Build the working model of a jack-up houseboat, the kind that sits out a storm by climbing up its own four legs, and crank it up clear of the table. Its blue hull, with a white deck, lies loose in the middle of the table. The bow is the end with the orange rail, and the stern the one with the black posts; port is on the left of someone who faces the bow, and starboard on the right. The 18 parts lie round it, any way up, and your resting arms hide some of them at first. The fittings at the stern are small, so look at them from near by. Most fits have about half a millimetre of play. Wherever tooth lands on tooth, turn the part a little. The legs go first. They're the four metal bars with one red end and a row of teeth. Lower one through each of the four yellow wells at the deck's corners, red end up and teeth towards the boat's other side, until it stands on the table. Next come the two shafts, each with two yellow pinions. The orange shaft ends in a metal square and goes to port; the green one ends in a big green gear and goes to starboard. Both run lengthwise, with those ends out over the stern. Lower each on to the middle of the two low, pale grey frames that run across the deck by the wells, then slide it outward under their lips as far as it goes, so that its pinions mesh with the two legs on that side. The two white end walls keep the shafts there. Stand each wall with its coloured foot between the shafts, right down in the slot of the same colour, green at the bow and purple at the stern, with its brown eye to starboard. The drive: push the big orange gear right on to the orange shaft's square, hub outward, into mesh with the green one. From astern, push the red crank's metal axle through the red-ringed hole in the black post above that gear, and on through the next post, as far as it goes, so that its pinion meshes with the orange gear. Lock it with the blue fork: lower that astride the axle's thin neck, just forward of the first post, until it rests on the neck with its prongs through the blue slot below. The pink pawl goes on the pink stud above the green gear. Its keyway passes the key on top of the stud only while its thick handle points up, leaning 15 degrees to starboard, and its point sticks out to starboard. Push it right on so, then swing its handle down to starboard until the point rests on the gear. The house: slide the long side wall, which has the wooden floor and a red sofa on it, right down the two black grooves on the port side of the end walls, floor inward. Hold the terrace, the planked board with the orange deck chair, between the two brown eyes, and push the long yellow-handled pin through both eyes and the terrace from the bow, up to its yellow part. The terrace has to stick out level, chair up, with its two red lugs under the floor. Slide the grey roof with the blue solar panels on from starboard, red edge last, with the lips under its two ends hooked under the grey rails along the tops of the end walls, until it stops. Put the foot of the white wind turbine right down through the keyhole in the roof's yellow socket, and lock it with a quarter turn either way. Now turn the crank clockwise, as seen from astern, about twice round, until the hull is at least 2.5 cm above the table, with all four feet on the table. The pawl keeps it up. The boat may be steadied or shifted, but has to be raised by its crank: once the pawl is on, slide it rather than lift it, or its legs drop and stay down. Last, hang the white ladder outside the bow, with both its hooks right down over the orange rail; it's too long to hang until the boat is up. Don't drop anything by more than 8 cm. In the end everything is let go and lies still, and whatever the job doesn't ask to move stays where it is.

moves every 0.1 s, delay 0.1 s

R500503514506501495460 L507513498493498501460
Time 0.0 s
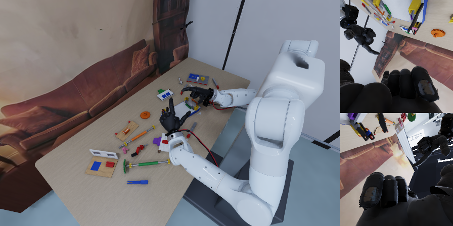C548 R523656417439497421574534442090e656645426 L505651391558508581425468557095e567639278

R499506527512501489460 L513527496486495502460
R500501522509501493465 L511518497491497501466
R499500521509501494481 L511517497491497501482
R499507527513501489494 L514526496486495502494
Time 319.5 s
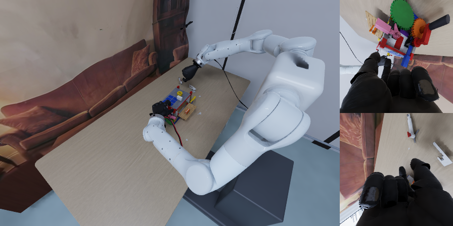C548 R525676503498593536587484546028e629597479 L497667413581537546459481589028e526635298

R498527522507508501500
R495529519507509501500
R495528515506508501500
R498518509503504501500
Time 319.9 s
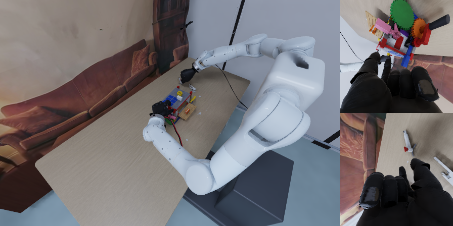C548 R524686513502589546593481532028e625602477 L497667413581537546459481589028e526635298

R497516505502503500500
R494516504503504501500
R493516500503503501500
R495514501502503500500
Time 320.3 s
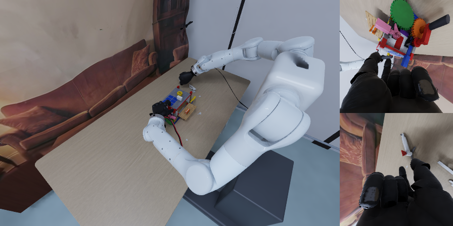C548 R523692515503587550595481526028e621606475 L497667413581537546459481589028e526635298

R496511502
R496508501501501500500
R497507501502502501500
R496508500
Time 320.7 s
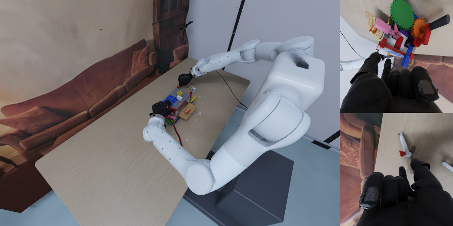C548 R521696517505585552596481522028e618609473 L497667413581537546459481589028e526635298

R497509499501501500500
R497506500
R498504499
R499502500
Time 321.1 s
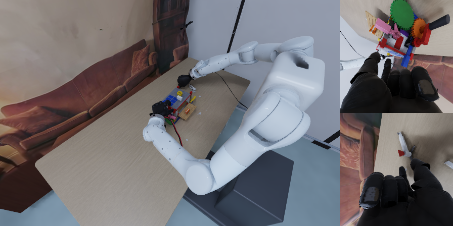C548 R520698517506585553596481520028e616610472 L497667413581537546459481589028e526635298

R499501499
R498501498
R498501497
R498501497
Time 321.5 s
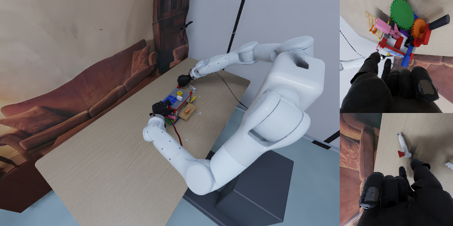C548 R520699517506585553596481520028e616610472 L497667413581537546459481589028e526635298

hold
hold
hold
hold
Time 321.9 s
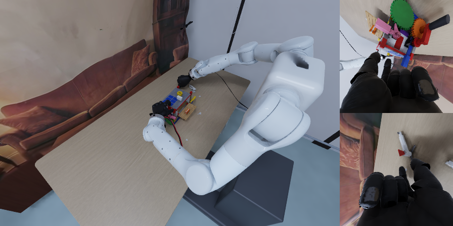C548 R520699517505585553596481520028e615611472 L497667413581537546459481589028e526635298

hold
R500504507499501500500
R499507512497501500500
R500506512
R501505512
R500505510499501500500
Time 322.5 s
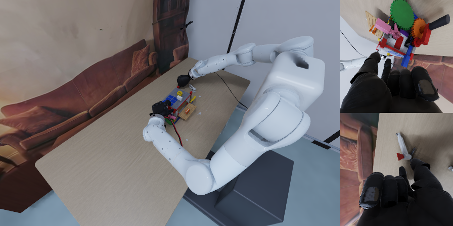C548 R519701520505586551596482521028e611612470 L497667413581537546459481589028e526635298

R501505509
R501503507
R501503506
R500504506
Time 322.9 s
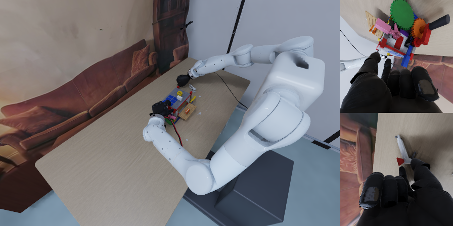C548 R519703523506587550596482520028e608613468 L497667413581537546459481589028e526635298

R501504507
R501504506
R502502504500501499488
R501501502500501499488
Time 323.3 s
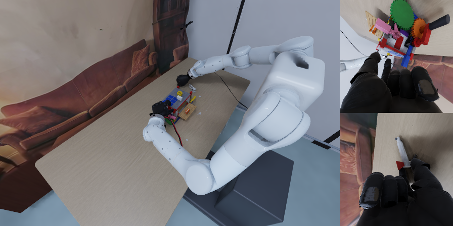C548 R519704525506587550596482520026e605614466 L497667413581537546459481589028e526635298

hold
hold
hold
hold
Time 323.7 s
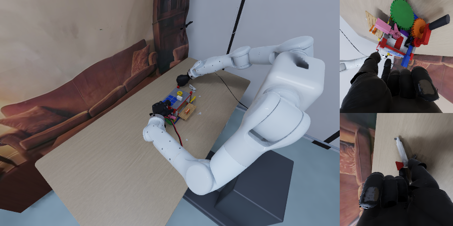C548 R519704525507587550596481520018e604614466 L497667413581537546459481589028e526635298

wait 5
R500499500500500500483
R500499500500500500483
R500499500500500501491
R501500501500500500491
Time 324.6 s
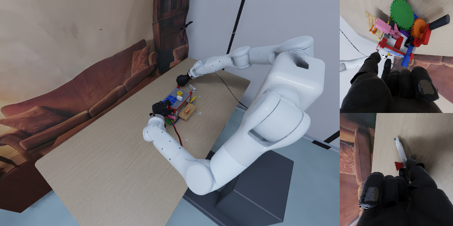C548 R519704524507587550596481520012e605614466 L497667413581537546459481589028e526635298

R501500501500500500491
hold
hold
hold
